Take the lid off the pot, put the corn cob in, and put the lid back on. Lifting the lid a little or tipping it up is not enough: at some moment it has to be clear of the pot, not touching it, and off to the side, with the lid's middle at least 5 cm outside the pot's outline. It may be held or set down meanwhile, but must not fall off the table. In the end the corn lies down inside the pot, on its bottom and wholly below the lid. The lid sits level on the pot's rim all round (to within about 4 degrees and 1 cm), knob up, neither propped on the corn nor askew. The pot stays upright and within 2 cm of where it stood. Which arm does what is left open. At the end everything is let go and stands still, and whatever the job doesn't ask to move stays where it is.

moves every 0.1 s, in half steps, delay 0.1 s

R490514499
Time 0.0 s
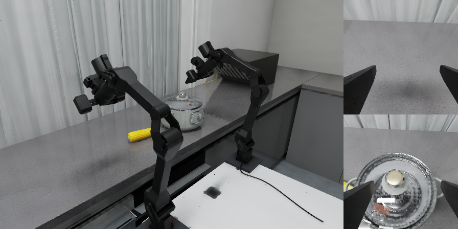C523 R525590583445567550567499575087 L422585475442563552567499574086

R469550498500494503500
R457578493502492504500
R466570493502494504500
R484532493
R499506499
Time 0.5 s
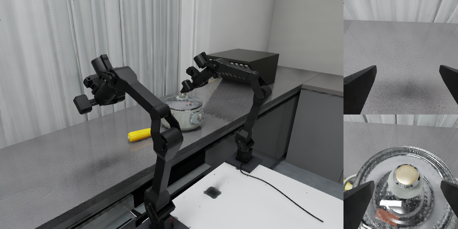C523 R519603582442566547563500577087 L422585475442563552567499574086

hold
hold
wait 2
L502502504499502501500
L501506517494510500500
L502516532489520500500
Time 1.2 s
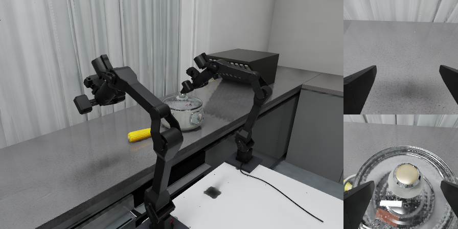C523 R519603581442566547563501577087 L422586476443563553568500573086

L504522551483530503500
L510532565479538505500
L515538577476546508500
L520546587476554508500
L527552594475560509500
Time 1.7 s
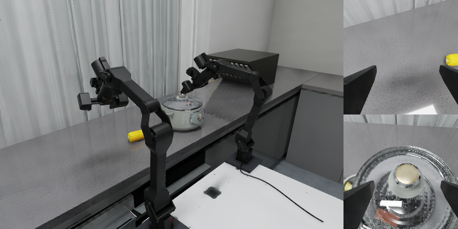C523 R519603581442566547563501577087 L425594491458571557587513547086

L534562598475566509500
L544566599476570511500
L553570599479572511500
L560574594482570510500
L565576589486570509500
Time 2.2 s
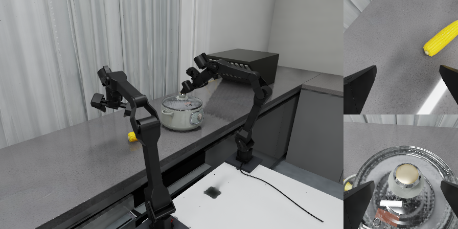C523 R519603581442566547563501577087 L435610515488581558596524487086

L566576581489568509500
L570572574492566509500
L568568562493562507500
L567562552495556506500
L559556542497546503500
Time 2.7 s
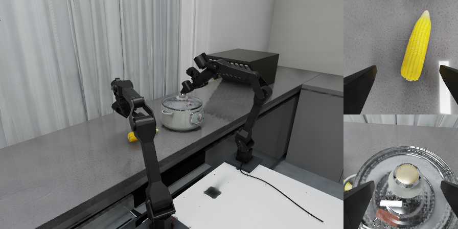C523 R519603581442566547563501577087 L452629533515585550572525435086

L546544533500536503500
L535532522501528501500
L520518514501516501500
L509506505500506500500
hold
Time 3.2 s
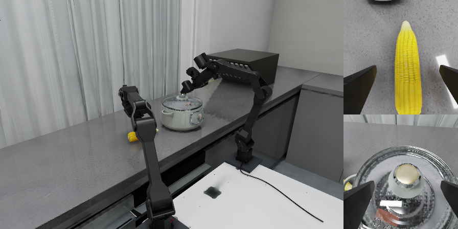C523 R519603581442566547563501577087 L462638539526586544553526419086

hold
hold
hold
R495504506 L497510503500500500490
R490512510 L495520506500498500490
R486514512500500500486 L495528506500498500487
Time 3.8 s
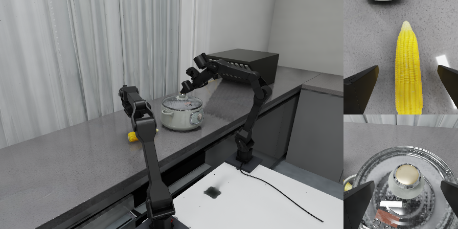C523 R518604582441566547563501577087 L461639540526586544553526419076

R483516512500500500486 L496528507
R483516512 L496530507
R485516513500500500505 L495530506500498500505
R489512512 L497524506
R488512510500500500491 L496522504500498500492
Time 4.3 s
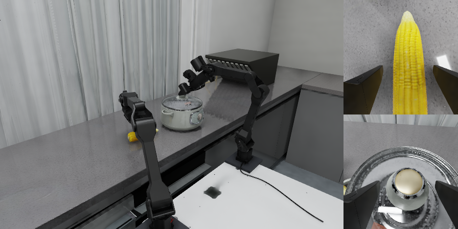C523 R514608585442566547563501577072 L461646541526586545554525420068

R486512509501500501490 L496524504499498501492
R492508506 L496518502499482499494
R497504503 L494506500500468497500
L491502495504460493500
L491500492505462491500
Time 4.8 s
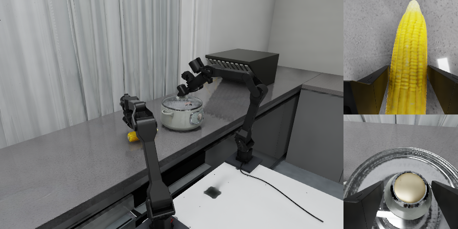C523 R513610586441566548563500577062 L459650541520585548566525429053

L491502489508464488500
L493498487511464486500
L494500486514468483500
L495500485516468483500
L497502483519472482500
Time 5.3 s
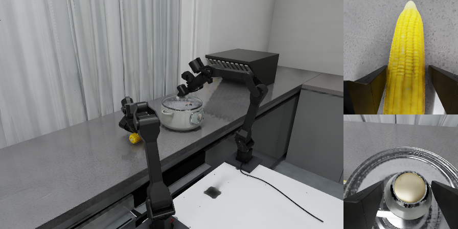C523 R513610586441566548563500577062 L458650538512579560587521455055

L501500484523474481500
L502498486525476482500
L504498487524478484500
L501498490515486490500
L503498491517488491500
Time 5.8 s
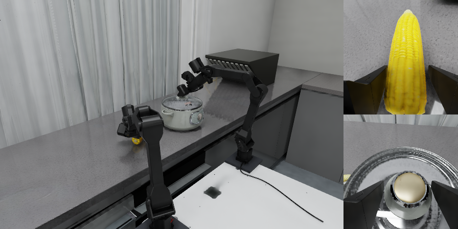C523 R513610586441566548563500577062 L458650535507565576597514479055

L503500491520486491500
L503500491520486491500
L503500491518488492500
L503498491518490492500
L503500491517490491500
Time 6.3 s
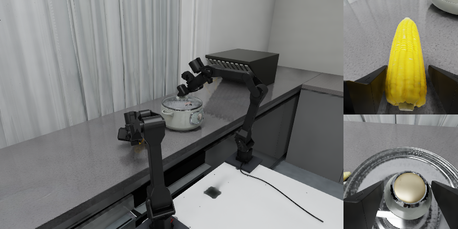C523 R513610586441566548563500577062 L459650532502550586599509493055

L504498493514490494500
L504498493514490497500
L504498493515490495500
L504500493517490494500
L503498494518490495500
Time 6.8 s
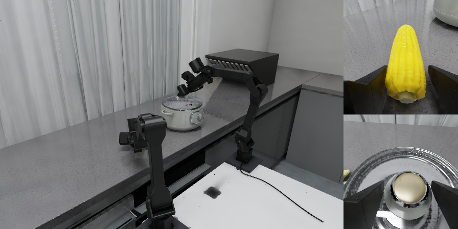C523 R513610586441566548563500577062 L459649531496539592600506501055

L503500494517490497500
L504500493517490497500
L504500493518490495500
L503502494515492495500
R500498500500500500460 L500502497508496497460
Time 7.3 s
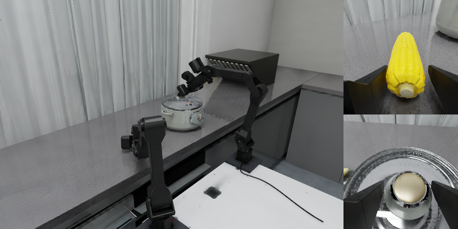C523 R513610586441566548563500577062 L460649529490525596599501511055

R500500500499500499460 L501500499503498500460
R500500500500500500460 L500502500500500500460
R499500501500500500460 L500500500500500500461
R500500500500500500460 L500500500500500500461
R500500500500500500460 L500502500500500500461
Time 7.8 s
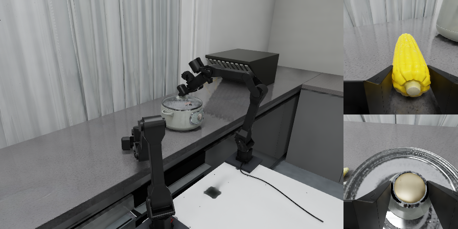C523 R513610586442566548563501577042 L461649529488523597599500512039

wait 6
R500494500 L499488499
R500486500 L499476499
R499490501 L500478500
R500484500 L500476500
R500482500 L500472500
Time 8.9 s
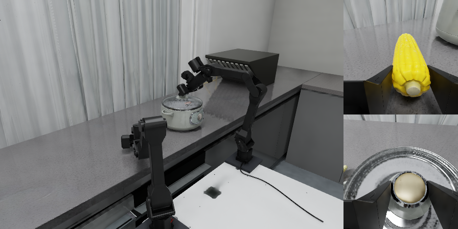C523 R513609586442567547563501577042 L460646529488523597599500512039

R500480500 L499468501
R499480501 L499468501
R500480500 L500468500
R500480500 L500468500
R500484500 L500476500
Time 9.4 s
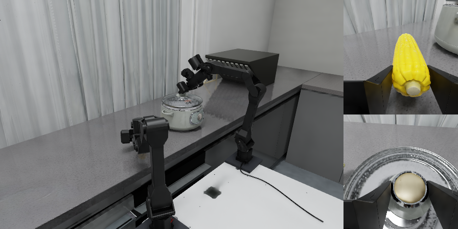C523 R513606586442567547563501577042 L460639529488523597599500512039

R499488501 L499476501
R499488501 L499476501
R500490500 L500476500
R500490500 L503478500
R500490500 L500478500
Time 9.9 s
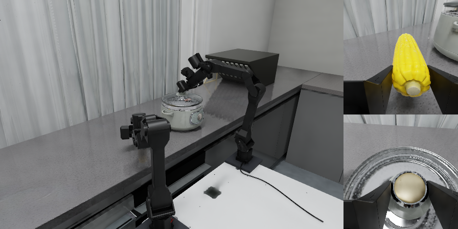C523 R513605586442567547563501577042 L460634529488523597599500512039

R500488500 L499482501
R500490500 L500484500
R500492500 L500482500
R500492500 L500484500
R500490500 L500486500
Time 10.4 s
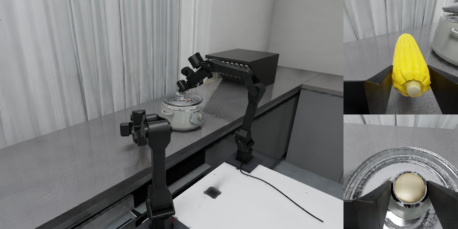C523 R513604586442567547563501577042 L460630530489523597599500512039

R500490500 L500488500
R500494500 L497488500
R500494500 L499488501
L501490501
L500490500
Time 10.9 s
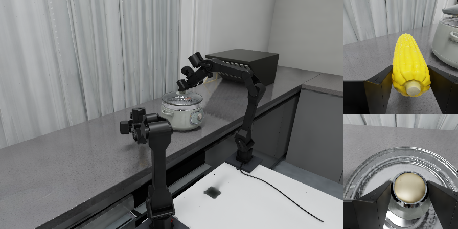C523 R512603586442567547563501577042 L460628530489523597599500512039

L500488500
L500490500
L500488500
L500490500
L500490500
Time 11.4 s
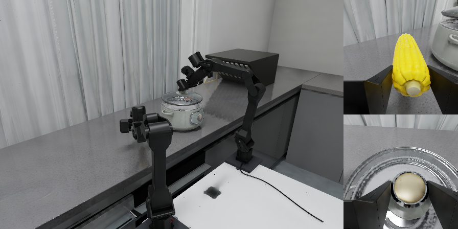C523 R512603586442566547563501577042 L460626530489523597599500512039

L500488500
L500492500
L500494500
hold
hold
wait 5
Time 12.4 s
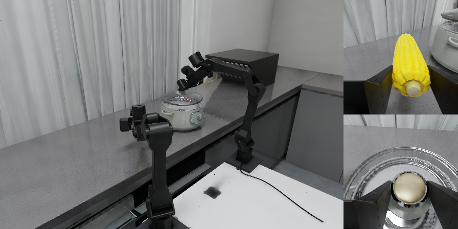C523 R512603586442566547563501577042 L460624530488523597599500512039

hold
R507500513500504500490
R530500547500514500490
R559498592500528500490
R592500624500542500490
R622500639500550500490
R643500637500552500490
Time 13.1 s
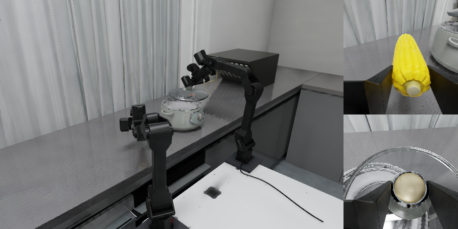C523 R526602606454566559579501562042 L460624530488523597599500512039

R655500624500550500490
R650500600500546500490
R625502571500536500490
R579500541500522500490
R534500516500508500490
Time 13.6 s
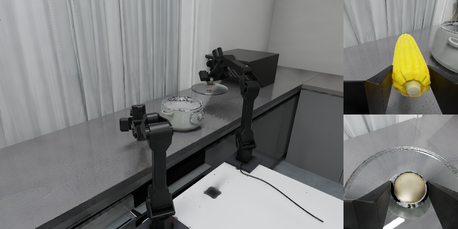C523 R563603632481566572597500525042 L460624530488523597599500512039

R506500503
hold
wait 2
L502498504
L505494513
L511484527497502500490
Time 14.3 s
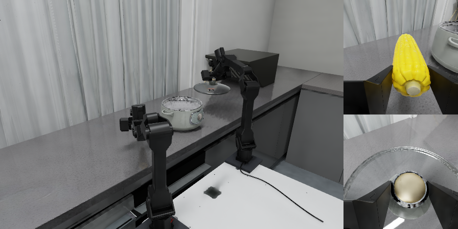C523 R563603633481566572597501525042 L460624530489523597599500512039

L517476541497504500490
L524468550497506500490
L530466558496506499490
L539462564496508499490
L546456565496508499490
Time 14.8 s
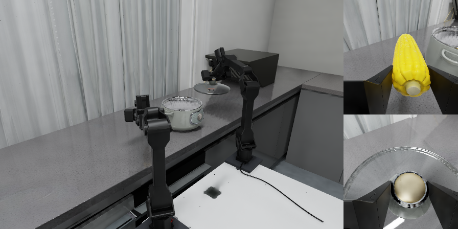C523 R563603633481566572597501525042 L466617542493526596600500507039

L553454566496510499490
L560454565494510500490
L566454564494510500490
L571456559494510500490
L574458550496510499490
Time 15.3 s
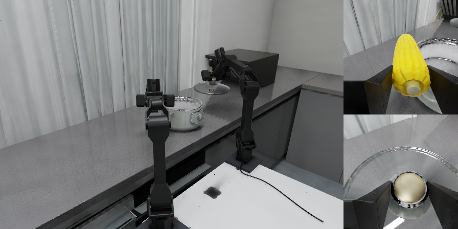C523 R563603633481566572597501525042 L483606560502531595600500497039

L575460543494508500490
L576466536494508500490
L573468527494508500490
L567474519494508500490
L560476515497508500490
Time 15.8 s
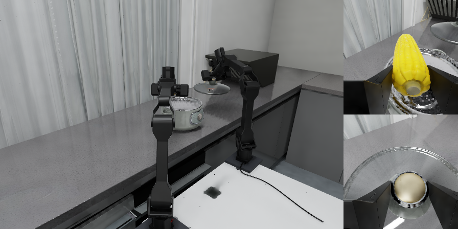C523 R563603633481566572597501525042 L500598568509535593600500490039

L554482510497506500490
L541486506497504500490
L530490503
L518494501499502501490
L507500501
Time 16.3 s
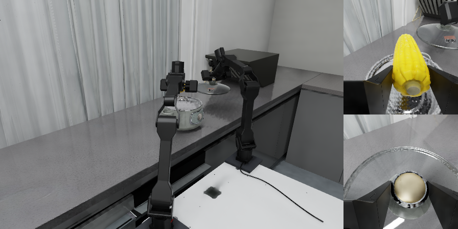C523 R563603633481566572597501525042 L511594570513537592599500486039

hold
hold
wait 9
L502550510487500502490
L502646524462500505490
L501672523453500506490
